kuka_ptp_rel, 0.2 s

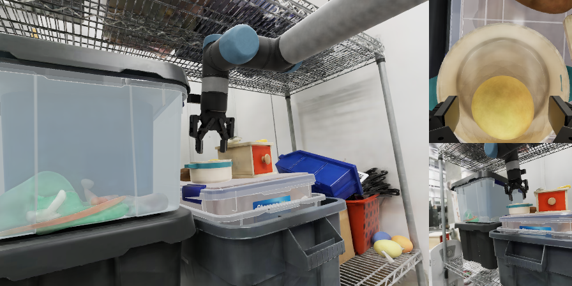R joints -185 -52 44 -96 -88 -12, 819 65 344, 24 1 -97, 11 -99 1, 70. Camera 276 345 287, 88 -47 12, -46 -88 -8

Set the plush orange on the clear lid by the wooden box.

PTP_REL {A1 0.29, A2 5.47, A3 -9.44, A4 8.95, A5 -0.97, A6 0.09}
GRIP(70.7)
